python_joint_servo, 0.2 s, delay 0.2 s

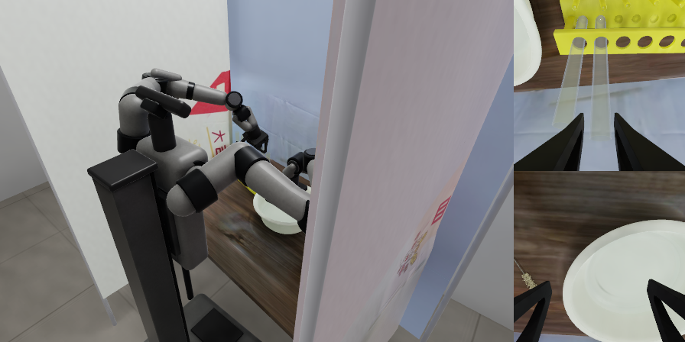R joints -16 82 -15 -142 -21 -47 -85, 307 -193 167, 0 -2 -100, 4 100 -2, 89. L joints -81 42 -77 -97 -59 -39 -39, 485 71 214, 41 -11 -91, 27 96 0, 27. Camera -433 -666 909, 63 53 -56, 64 -77 0
right.servo_j([-0.286, 1.439, -0.264, -2.483, -0.369, -0.812, -1.489])
right.gripper.move(0.089)
left.servo_j([-1.408, 0.727, -1.350, -1.685, -1.023, -0.688, -0.688])
left.gripper.move(0.027)

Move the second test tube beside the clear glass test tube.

left.servo_j([-1.483, 0.821, -1.373, -1.799, -0.954, -0.686, -0.716])
left.gripper.move(0.028)
